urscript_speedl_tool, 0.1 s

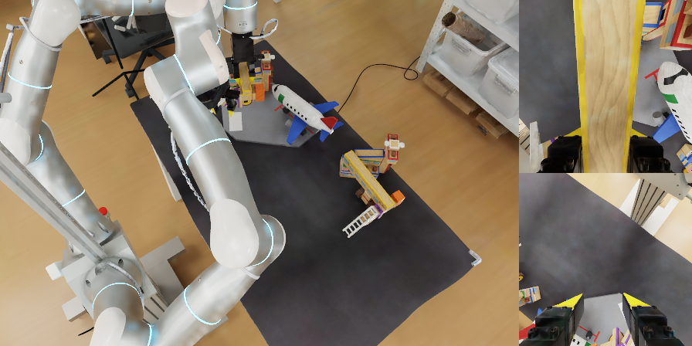R -103 953 765, 15 99 -3, -92 15 35, 46. L -49 1050 964, 3 95 -30, 99 2 16, 31. Camera 1260, 0 87 50, 100 0 0

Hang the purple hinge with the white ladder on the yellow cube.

speedl(in_tool([0.000, 0.000, 0.000, 0.00, 0.00, 0.00]), a=5) # right
rq_move(114) # right
speedl(in_tool([0.056, 0.029, 0.146, -0.09, 0.08, 0.08]), a=5) # left
rq_move(255) # left
